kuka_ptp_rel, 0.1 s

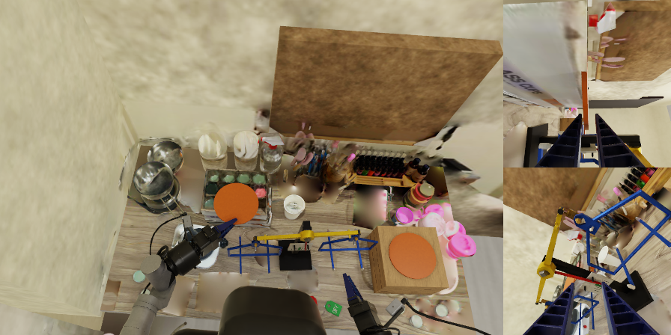R joints 46 -57 11 -127 -43 -28 -39, 283 -268 226, 96 28 -11, 5 -50 -87, 36. L joints -9 19 -10 -76 129 42 117, 453 71 152, 71 -71 0, -1 0 100, 19. Camera 31 14 1301, 48 1 -88, 7 -100 2

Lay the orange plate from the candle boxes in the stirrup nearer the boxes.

R: GRIP(35.8)
L: PTP_REL {A1 0.22, A2 0.11, A3 -0.23, A4 -0.64, A5 -0.20, A6 -0.75, A7 -0.59}
L: GRIP(0.0)
